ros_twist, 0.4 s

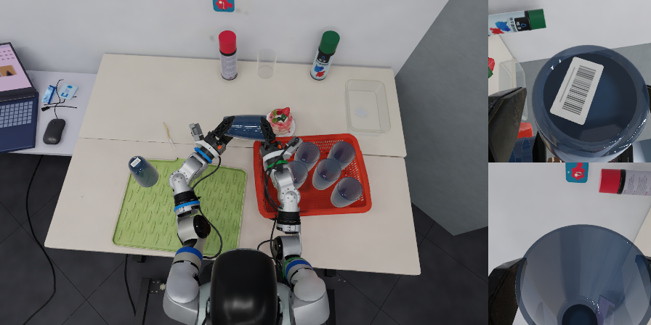R 473 -39 229, 94 33 13, 14 -1 -99, 76. L 476 48 225, 77 -63 13, -15 1 99, 81. Camera 20 8 1015, 39 0 -92, 2 -100 0

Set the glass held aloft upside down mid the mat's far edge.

right_twist: {linear: {x: 0.000, y: -0.001, z: -0.003}, angular: {x: 0.00, y: 0.01, z: -0.01}}
right_gripper: {position: 0.060}
left_twist: {linear: {x: 0.000, y: -0.001, z: 0.003}, angular: {x: -0.01, y: 0.00, z: 0.00}}
left_gripper: {position: 0.048}
